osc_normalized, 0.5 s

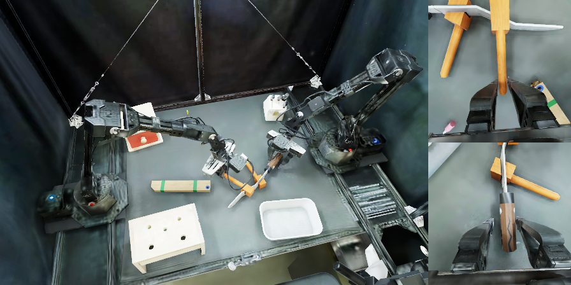R -5 -204 34, -29 43 -86, 80 60 3, 39. L -12 5 38, -19 -20 -96, -65 76 -3, 14. Camera -510 150 905, 60 -13 -79, -22 -97 -1

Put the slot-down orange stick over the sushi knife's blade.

[0.081, 0.053, 0.321, 0.031, 0.079, 0.266, -0.32, 0.000, 0.000, 0.000, 0.000, 0.000, 0.000, 1.00]
